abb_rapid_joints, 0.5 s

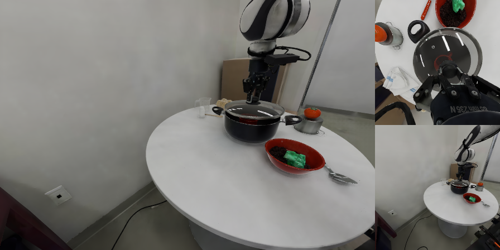R joints 0 31 -13 -97 8 125 -17, 650 -127 179, -4 2 -100, -2 100 2, 45. Camera 245 356 370, 82 -32 -47, -40 -92 -7
MoveAbsJ [0.0,30.7,-13.2,-97.1,7.8,124.8,-17.3], vmax, fine, tool0;
g_MoveTo 44.9;

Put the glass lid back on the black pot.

MoveAbsJ [0.0,31.3,-13.7,-96.8,7.3,127.2,-17.1], vmax, fine, tool0;
g_MoveTo 4.5;
